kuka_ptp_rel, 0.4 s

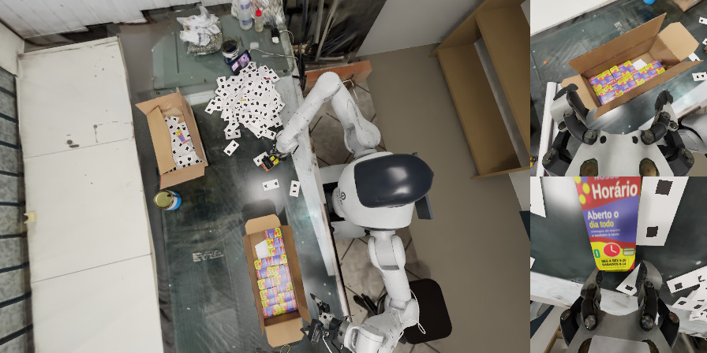R joints 26 -20 -38 -117 1 18 59, 359 -291 26, 16 8 -98, 47 -88 1, 62. L joints 114 -29 -162 -117 -9 -19 -80, 356 442 347, 75 -32 -58, -40 -92 0, 120. Camera 475 48 1388, -2 -17 -99, -99 12 0

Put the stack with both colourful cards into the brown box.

R: PTP_REL {A1 -2.48, A2 -0.53, A3 1.28, A4 0.67, A5 -0.63, A6 0.13, A7 -0.76}
R: GRIP(59.0)
